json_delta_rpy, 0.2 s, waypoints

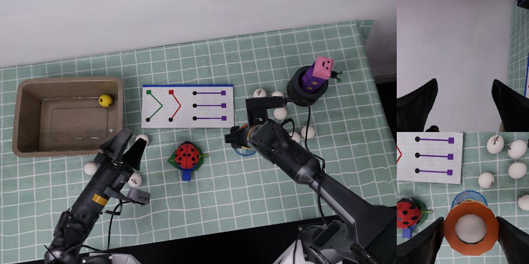R 291 -151 160, 24 -2 -97, -6 -100 1, 61. L 294 128 269, 75 -66 4, -12 -20 -97, 74. Camera 123 6 1002, 22 -3 -97, -14 -99 0

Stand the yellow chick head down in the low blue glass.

{"right": {"position": {"x": 1.1, "y": -2.2, "z": -2.0}, "rotation": {"roll": -0.6, "pitch": -0.2, "yaw": -0.1}, "grip": 0.50}, "left": {"position": {"x": 0.0, "y": 0.0, "z": -0.1}, "rotation": {"roll": 0.0, "pitch": 0.1, "yaw": 0.0}, "grip": 0.74}}
